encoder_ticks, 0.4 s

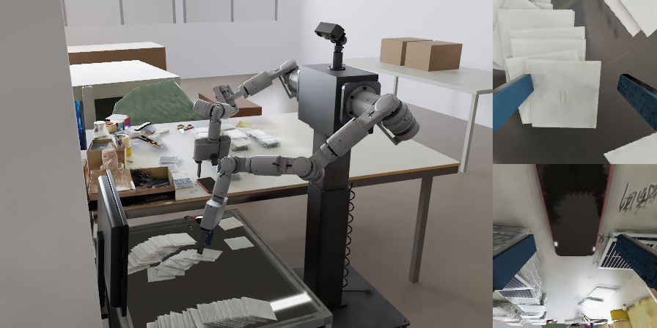R joints -29 79 33 -75 39 117 -51, 445 -306 132, 4 -31 -95, 99 11 0, 89. L joints -134 -107 148 -41 -13 71 -21, 597 157 33, 31 3 -95, -51 -84 -20, 94. Camera 985 1678 921, -32 -88 -34, -94 34 0
1714,2944,2425,1200,2492,3376,1463,89,524,832,3734,1577,1900,2859,1808,94

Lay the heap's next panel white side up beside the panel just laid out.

1714,2944,2425,1200,2492,3376,1463,89,523,836,3732,1579,1901,2852,1814,94
